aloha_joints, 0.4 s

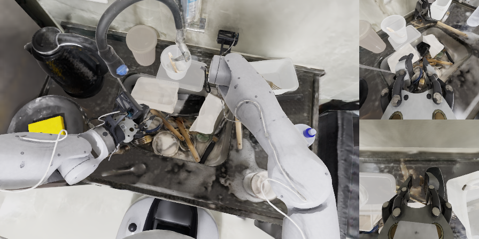R joints 10 -92 -32 -36 35 34 38, 676 -67 131, 55 -4 -84, 0 -100 4, 30. L joints 119 53 -94 -136 -26 15 35, 410 148 234, 71 -52 -47, -61 -79 -4, 20. Camera 245 19 859, 26 5 -96, 20 -98 0
[2.069, 0.931, -1.638, -2.378, -0.453, 0.268, 0.619, 0.17, 0.169, -1.614, -0.564, -0.636, 0.617, 0.602, 0.656, 0.25]

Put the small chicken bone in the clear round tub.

[2.069, 0.931, -1.638, -2.378, -0.453, 0.268, 0.619, 0.17, 0.158, -1.610, -0.546, -0.646, 0.631, 0.604, 0.629, 0.25]
